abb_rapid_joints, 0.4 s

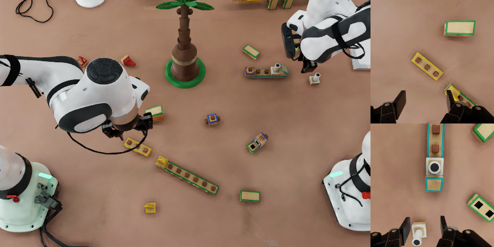R joints 4 5 14 -149 -14 149 -62, 409 -411 84, -1 -10 -99, 100 4 -2, 50. L joints -38 -20 -38 -158 -18 139 -73, 111 169 164, 0 -1 -100, 22 -97 1, 65. Camera -236 -6 1048, 40 2 -92, 0 -100 -2
T_ROB_R: MoveAbsJ [3.8,4.7,13.6,-148.6,-14.0,149.1,-62.2], vmax, fine, tool0;
T_ROB_R: g_MoveTo 50.1;
T_ROB_L: MoveAbsJ [-38.2,-20.0,-37.9,-157.6,-18.3,139.4,-72.8], vmax, fine, tool0;
T_ROB_L: g_MoveTo 64.8;

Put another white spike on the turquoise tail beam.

T_ROB_R: MoveAbsJ [0.1,-0.2,10.9,-155.9,-6.5,154.5,-76.4], vmax, fine, tool0;
T_ROB_R: g_MoveTo 49.9;
T_ROB_L: g_MoveTo 64.6;
